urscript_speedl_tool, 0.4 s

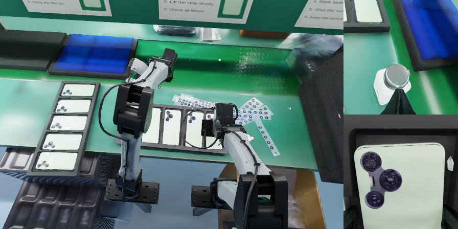R 194 770 391, 1 85 52, 100 3 -5, 79. L -150 683 597, -75 53 39, 28 -28 92, 0. Camera 832, 1 86 51, 100 -1 0

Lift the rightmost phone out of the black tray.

speedl(in_tool([0.003, 0.002, -0.002, 0.00, 0.02, 0.02]), a=5) # right
rq_move(100) # right
speedl(in_tool([0.000, 0.000, 0.000, 0.00, -0.01, 0.00]), a=5) # left
rq_move(255) # left
